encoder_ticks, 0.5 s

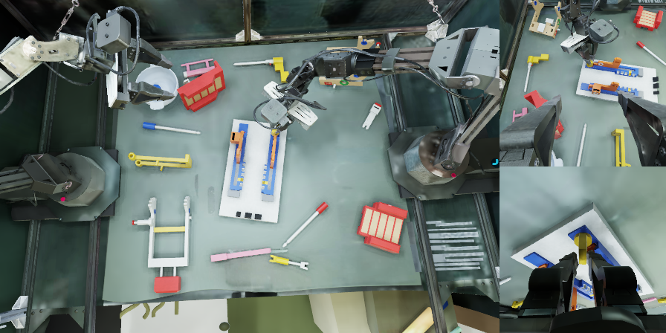R joints -29 15 21 36 49 -95, 114 -64 50, -32 36 -88, -72 -69 -2, 8. L joints 42 -35 34 -41 50 53, 133 167 299, 5 -82 -57, -100 -7 1, 63. Camera -204 20 861, 26 -1 -97, -6 -100 -1
1713,2221,2286,2457,2600,962,8,2531,1653,2439,1580,2615,2655,63

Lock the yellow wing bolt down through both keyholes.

1741,2180,2353,2449,2474,1151,0,2531,1653,2439,1580,2615,2655,63
